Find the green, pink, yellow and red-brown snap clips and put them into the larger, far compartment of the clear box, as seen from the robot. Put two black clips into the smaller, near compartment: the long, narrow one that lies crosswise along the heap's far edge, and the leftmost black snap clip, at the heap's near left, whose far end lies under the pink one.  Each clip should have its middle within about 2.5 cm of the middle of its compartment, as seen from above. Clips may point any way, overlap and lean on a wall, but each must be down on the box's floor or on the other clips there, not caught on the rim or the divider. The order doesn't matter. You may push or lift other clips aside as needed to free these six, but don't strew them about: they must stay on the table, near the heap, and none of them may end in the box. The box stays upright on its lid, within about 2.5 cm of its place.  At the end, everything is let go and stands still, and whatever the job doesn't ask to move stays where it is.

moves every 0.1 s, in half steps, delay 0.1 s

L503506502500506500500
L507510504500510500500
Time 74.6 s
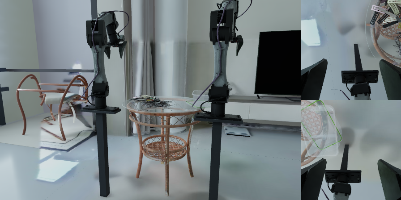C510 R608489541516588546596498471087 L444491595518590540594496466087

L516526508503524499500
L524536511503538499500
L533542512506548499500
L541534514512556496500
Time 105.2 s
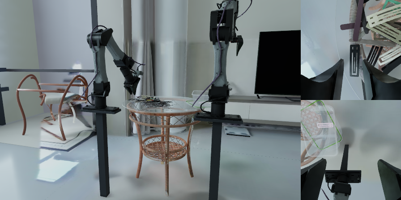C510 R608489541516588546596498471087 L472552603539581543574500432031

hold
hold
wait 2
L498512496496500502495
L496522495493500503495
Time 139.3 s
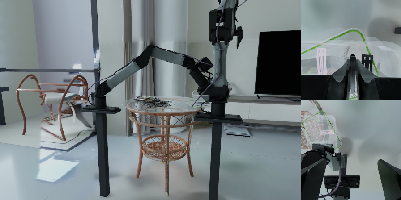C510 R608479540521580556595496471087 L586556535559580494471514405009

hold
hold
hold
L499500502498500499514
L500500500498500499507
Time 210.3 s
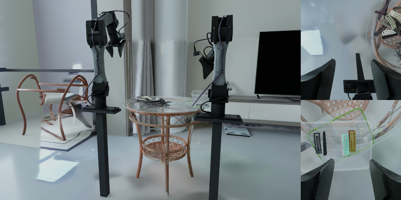C510 R580521557445580523529493596060 L445489601520585549594498465059

hold
hold
hold
hold
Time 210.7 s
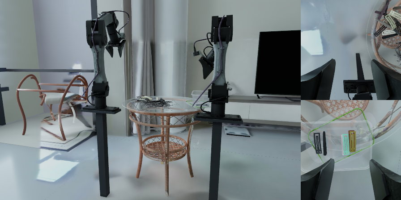C510 R580521557445580523529493596060 L445489601520585549594498465059

hold
hold
hold
hold
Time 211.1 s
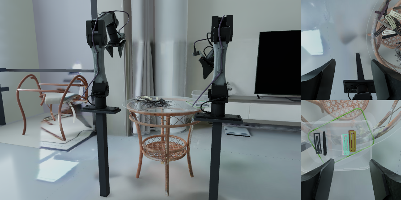C510 R580521557445580523529493596060 L445489601520585549594498465059

done
